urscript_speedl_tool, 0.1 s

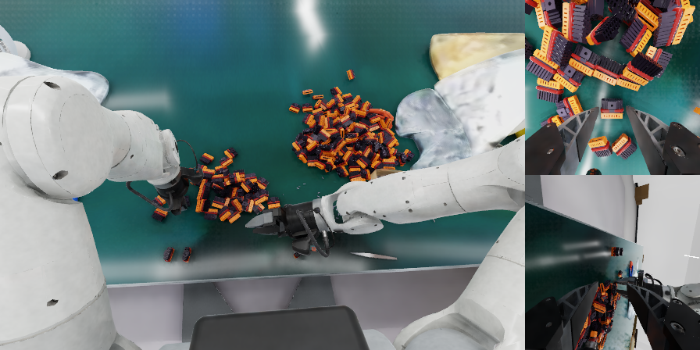R -19 631 202, -91 41 -5, -41 -91 -2, 44. L -232 692 295, 0 100 -1, 27 -1 -96, 43. Camera 713, 0 88 48, 100 0 0

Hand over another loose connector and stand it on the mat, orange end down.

speedl(in_tool([0.000, 0.000, 0.000, 0.00, 0.00, 0.00]), a=5) # right
rq_move(113) # right
speedl(in_tool([0.003, 0.005, 0.011, 0.00, 0.00, 0.00]), a=5) # left
rq_move(113) # left
